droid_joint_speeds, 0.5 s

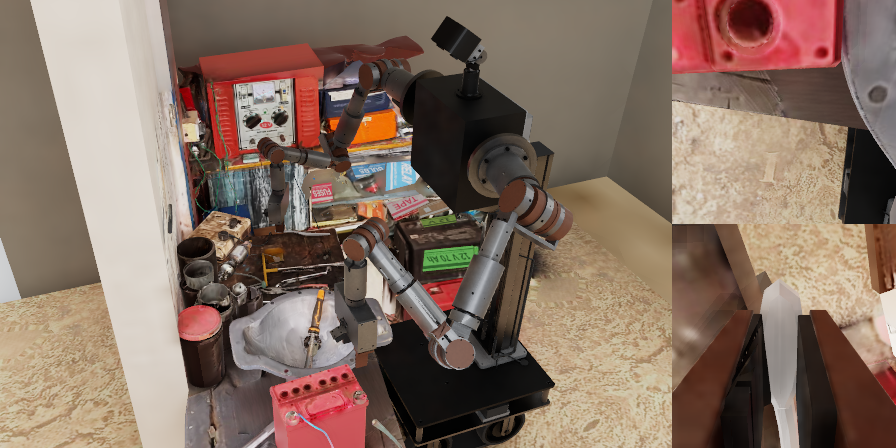R joints -85 68 100 -109 24 116 39, 393 -407 22, 0 0 -100, -46 -89 0, 8. L joints -126 -58 110 -116 -55 131 -55, 454 452 259, 0 1 -100, 0 -100 -1, 72. Camera 871 1475 1358, -28 -78 -56, -94 34 0

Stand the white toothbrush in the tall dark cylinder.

[0.21, -0.03, -0.05, -0.05, 0.05, 0.23, 0.09, 1.00, 0.00, 0.00, 0.00, 0.00, 0.00, 0.00, 0.00, 0.00]
